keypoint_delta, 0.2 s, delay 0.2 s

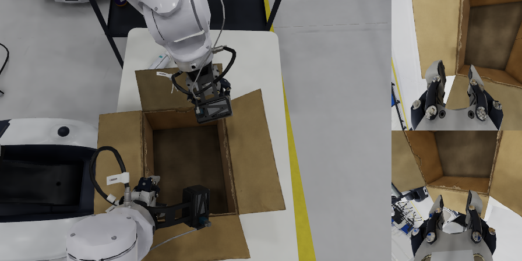R -88 552 57, 9 88 46, -3 46 -89, 50. L 50 552 243, 34 85 -40, -94 30 -16, 48. Camera 813, 0 94 33, 100 0 0

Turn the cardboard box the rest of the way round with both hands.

R501467495498474550500526450 L498467503454517490561477516
